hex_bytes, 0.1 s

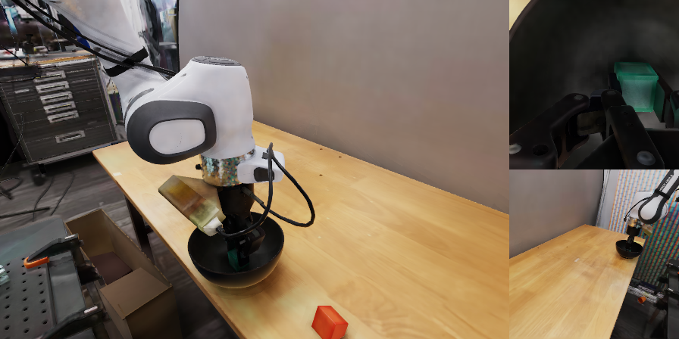R -55 413 462, 0 100 0, -61 0 79, 28. Camera 443, -3 46 89, 100 6 0

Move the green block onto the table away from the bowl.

801804760800800800FFF
